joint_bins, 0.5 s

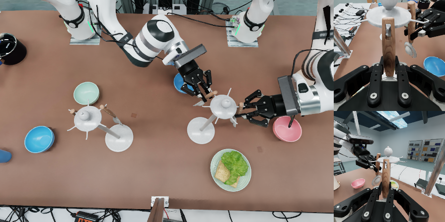R joints 42 40 13 -79 -130 155 129, 571 179 320, 80 55 -24, 56 -83 -2, 24. L joints -25 20 26 -105 -74 103 122, 631 288 328, 4 -87 -49, -100 -3 -3, 24. Camera 836 31 931, -32 0 -95, -2 100 0

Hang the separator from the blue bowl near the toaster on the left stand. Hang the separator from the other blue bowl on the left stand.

128 128 128 128 129 128 127 0 125 128 132 128 127 127 128 1
